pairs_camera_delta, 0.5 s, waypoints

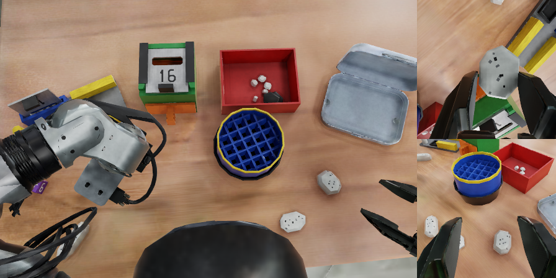R 251 89 527, -72 -44 53, 64 -72 28, 49. L -136 4 584, -20 -4 98, -81 -55 -19, 36. Camera 689, 0 -25 -97

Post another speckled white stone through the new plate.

R: position x=+0 y=+0 z=+0 grip=+1 | L: position x=+69 y=-137 z=-21 rotation rx=+29.1 ry=+9.4 rz=-13.0 grip=-36
